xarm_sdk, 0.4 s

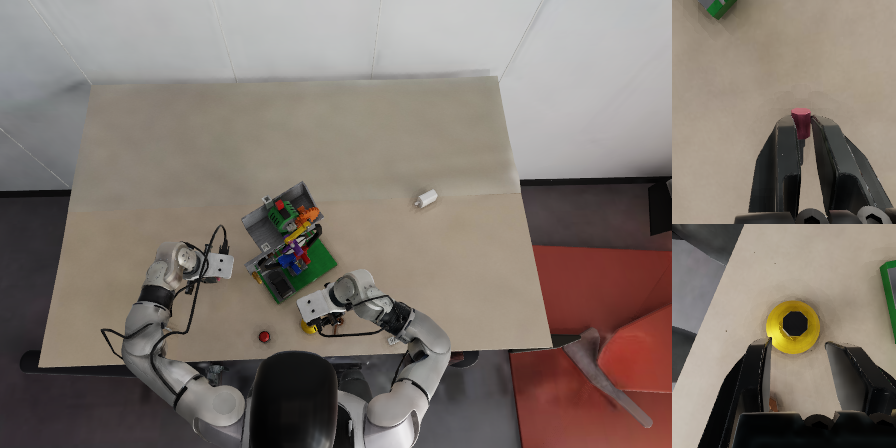R 223 1 59, -23 44 -87, 88 47 0, 32. L 304 245 58, 2 -26 -96, -100 7 -4, 10. Camera 26 -43 1092, 38 1 -92, 4 -100 1
right.set_servo_cartesian([223.4, 0.9, 59.4, 179.9, -30.0, 118.0])
right.set_gripper_position(333)
left.set_servo_cartesian([304.0, 245.0, 58.2, -177.5, -15.2, -94.5])
left.set_gripper_position(105)

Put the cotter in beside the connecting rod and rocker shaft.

right.set_servo_cartesian([223.2, 0.8, 59.2, 180.0, -30.0, 117.9])
right.set_gripper_position(344)
left.set_servo_cartesian([303.5, 255.5, 111.8, -169.3, -32.0, -90.0])
left.set_gripper_position(0)
